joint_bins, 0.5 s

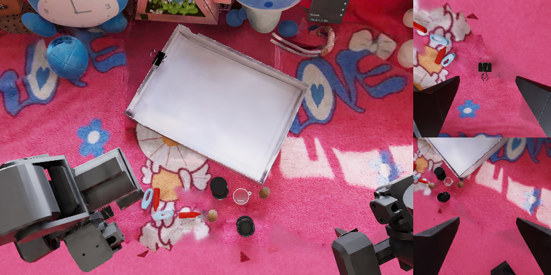R joints -24 49 44 -63 0 16, 140 -260 138, 28 25 -92, 44 -89 -11, 86. L joints 5 90 59 -60 0 85, 131 159 72, 0 0 -100, -57 82 0, 86. Camera 111 -28 698, 24 2 -97, 6 -100 0

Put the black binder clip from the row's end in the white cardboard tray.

128 128 128 128 128 128 255 128 131 120 139 128 128 239
